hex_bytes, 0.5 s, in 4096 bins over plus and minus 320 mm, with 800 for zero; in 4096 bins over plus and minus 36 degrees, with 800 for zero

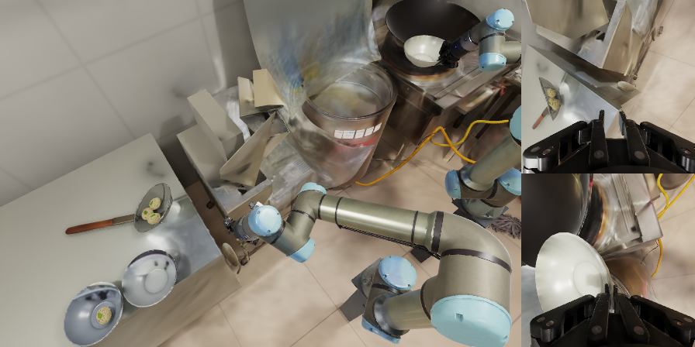R 744 859 1137, -16 87 47, 21 50 -84, 5. L -173 925 368, -42 87 24, 76 49 -43, 26. Camera 1122, -7 83 55, 100 9 0

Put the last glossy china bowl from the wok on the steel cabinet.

5209D87AB7E763D511FF4B1C8EE6937E39BDB28B3F
